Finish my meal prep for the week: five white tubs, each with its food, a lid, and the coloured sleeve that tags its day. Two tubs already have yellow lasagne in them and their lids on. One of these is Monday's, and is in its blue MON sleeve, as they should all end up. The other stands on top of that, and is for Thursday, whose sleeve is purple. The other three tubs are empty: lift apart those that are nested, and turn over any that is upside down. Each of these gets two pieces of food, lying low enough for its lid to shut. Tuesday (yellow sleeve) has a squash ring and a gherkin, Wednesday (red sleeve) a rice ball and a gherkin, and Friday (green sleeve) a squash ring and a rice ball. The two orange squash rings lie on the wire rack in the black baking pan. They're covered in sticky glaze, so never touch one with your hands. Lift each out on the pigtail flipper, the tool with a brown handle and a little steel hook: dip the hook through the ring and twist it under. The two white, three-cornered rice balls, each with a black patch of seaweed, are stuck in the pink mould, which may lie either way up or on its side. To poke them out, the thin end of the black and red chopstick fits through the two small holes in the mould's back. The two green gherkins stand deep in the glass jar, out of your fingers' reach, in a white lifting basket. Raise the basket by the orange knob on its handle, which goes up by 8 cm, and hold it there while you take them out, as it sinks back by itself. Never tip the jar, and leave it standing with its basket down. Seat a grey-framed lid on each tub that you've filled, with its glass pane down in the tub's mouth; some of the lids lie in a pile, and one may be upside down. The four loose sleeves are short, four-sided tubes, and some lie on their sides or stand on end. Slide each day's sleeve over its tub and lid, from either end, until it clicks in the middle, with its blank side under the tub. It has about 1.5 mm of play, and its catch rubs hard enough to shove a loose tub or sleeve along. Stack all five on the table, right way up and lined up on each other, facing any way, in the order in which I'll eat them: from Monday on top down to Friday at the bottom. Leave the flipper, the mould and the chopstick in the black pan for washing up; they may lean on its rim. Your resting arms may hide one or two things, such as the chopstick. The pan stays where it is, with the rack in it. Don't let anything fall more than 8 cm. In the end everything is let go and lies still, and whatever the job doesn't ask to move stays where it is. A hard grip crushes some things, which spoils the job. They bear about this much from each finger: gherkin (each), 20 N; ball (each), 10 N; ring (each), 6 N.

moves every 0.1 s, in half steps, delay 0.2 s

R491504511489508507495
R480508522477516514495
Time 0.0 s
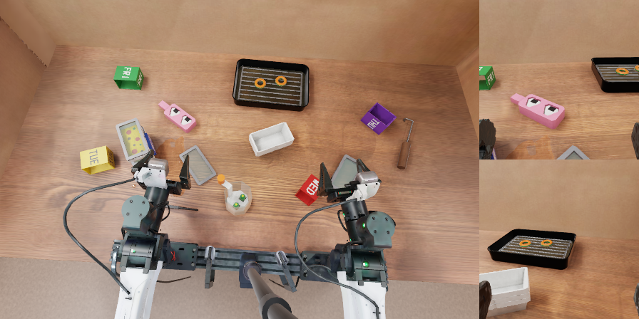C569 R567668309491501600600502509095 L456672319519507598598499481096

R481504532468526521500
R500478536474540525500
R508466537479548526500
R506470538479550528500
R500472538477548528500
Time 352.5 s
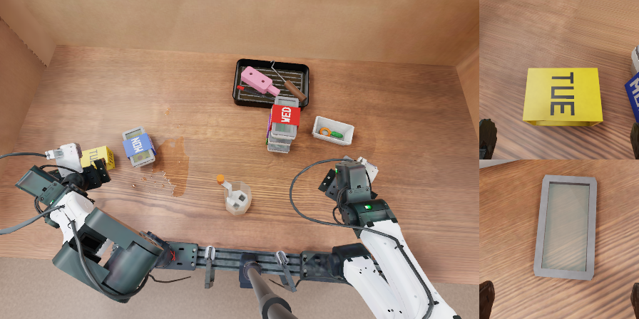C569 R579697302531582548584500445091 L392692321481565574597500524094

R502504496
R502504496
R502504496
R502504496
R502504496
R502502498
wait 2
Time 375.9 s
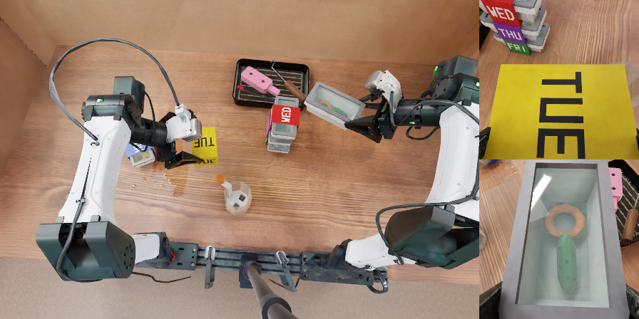C569 R566643330436567538551500586070 L481659318575566502503500400081

R443534429502480502490 L573490491499530494490
R457522452506484501490 L552492493499520494490
R457520450510482501490 L555494488499518494490
R454524444510480501490 L567490487501520494490
R447530435508478503490 L577490484499522494490
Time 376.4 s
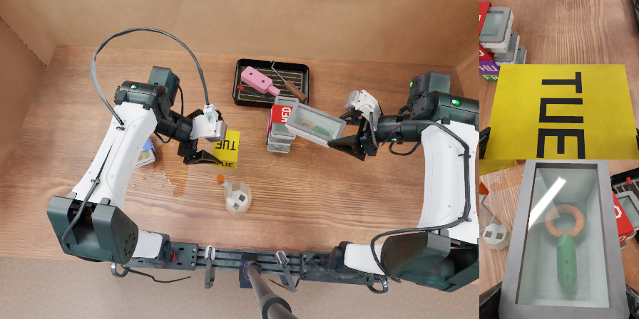C569 R558649320432567530543503590070 L493659317574566489485500401081

R457520450510482503490 L559494486496516496490
R464516457510484503490 L533494491496508496490
R466514461510484503490 L516494496
R466512461510484503490 L510492497
R469508467511486505490 L510492497
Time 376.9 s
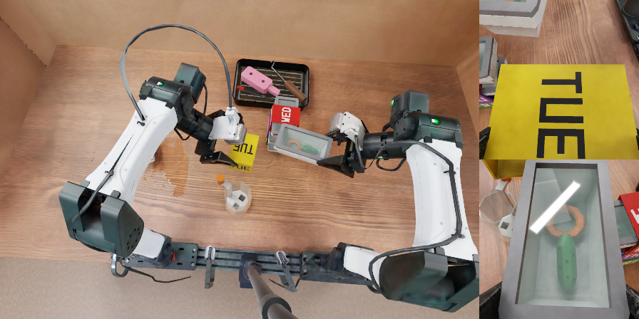C569 R551656311430568522533503594070 L502659315573566481475500403081

R473506471509490505490 L510494497
R475504474509490505490 L510494497
R476502476509492505490 L508494497
R476500476509492505490 L506494497
R478500476507492505490 L504496500
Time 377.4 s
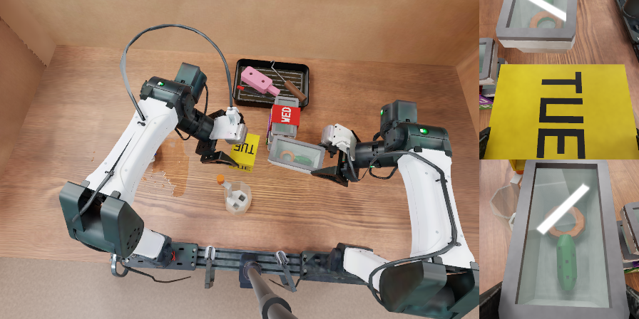C569 R548659307429568519528502596070 L503658315573565481475500403081

R478502476507492505490
R482500482507494505490
R484496483507494505490
R487492487509496505490
R487492489509496505490
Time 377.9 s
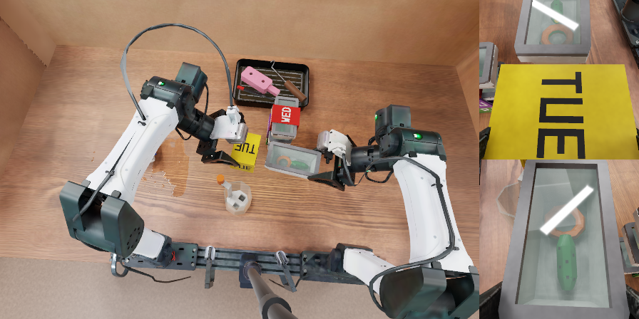C569 R546661305429568517526502597070 L503658315574564480474500403081

R487492487509496505490
R487494487507496505490
R489494491505496506490
R494496497
R496498498
hold
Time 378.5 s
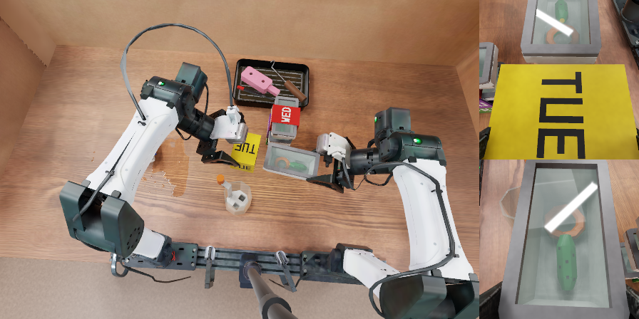C569 R545660304427566518524500597070 L503658315574564480474500403081

hold
hold
hold
L508504497
L518508494498502502490
L521510490
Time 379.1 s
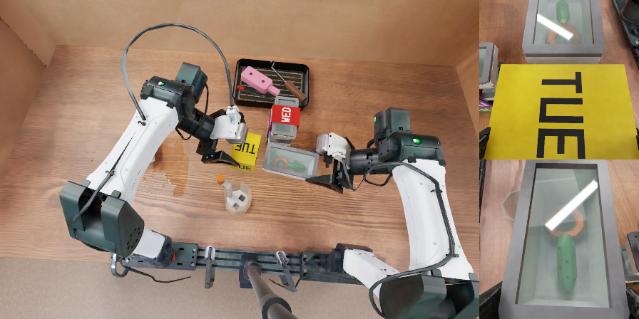C569 R545660304426565518524500597070 L504658315574564481474501403081

L519510490494498503490
L517508492494496503490
L515510488494496505490
L511514487492498505490
L507516489494496505490
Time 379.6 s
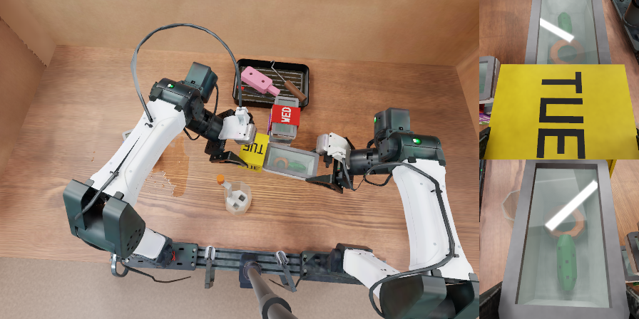C569 R545660304426565518524500597070 L509657314575563480472502404081

L499522492494496505490
L497528494494496505490
L493528493496496504490
L493530493496498504490
R498498498 L491530493497498506490
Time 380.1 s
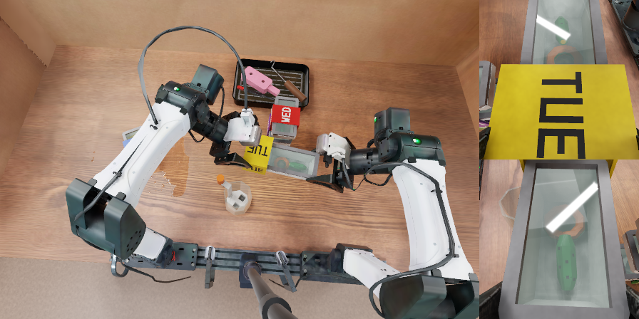C569 R545660304427566519524499597070 L511659313575563479473501404081

L489524495497498506490
L489522495497498506490
L489520495497496506490
L489520495497496506490
L489520495497498506490
L491514495
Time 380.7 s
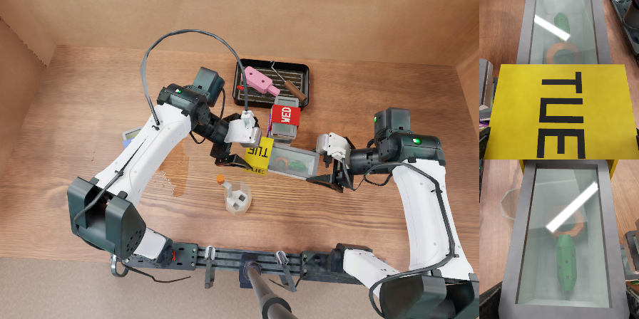C569 R545660304426565519524499597070 L511661313575563479473500404081

L492512497
L492510497
L494506499
R500496502 L494504501
R500496502 L494502501
